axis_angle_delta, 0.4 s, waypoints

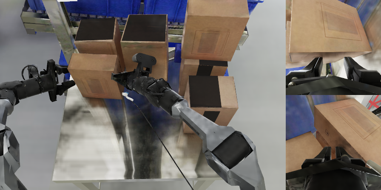R 477 89 121, 63 53 -57, -15 80 58, 9. L 488 286 111, 57 -70 -43, -46 17 -87, 46. Camera -33 -7 881, 50 4 -87, 1 -100 -3

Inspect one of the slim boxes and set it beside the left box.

right position: 0.5 -1.2 -1.5; rotation: -0.76 -0.60 -0.24 0.3; gripper: 1.0
left position: 0.7 0.8 -0.3; rotation: -0.49 0.67 -0.56 0.5; gripper: 4.5
